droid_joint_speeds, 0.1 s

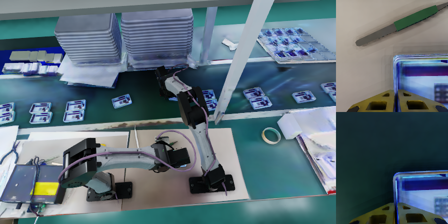R joints 20 139 111 -42 13 30, 525 -76 9, 40 -9 -91, -22 -98 0, 1. L joints -79 89 53 -50 -24 -77, 116 -20 61, 41 0 -91, -1 -100 -1, 2. Camera -152 -45 878, 54 -1 -84, -6 -100 -3

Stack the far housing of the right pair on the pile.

[0.01, -0.02, -0.05, 0.10, 0.02, -0.02, 1.00, 0.00, -0.01, 0.06, -0.07, 0.00, 0.01, 0.64]
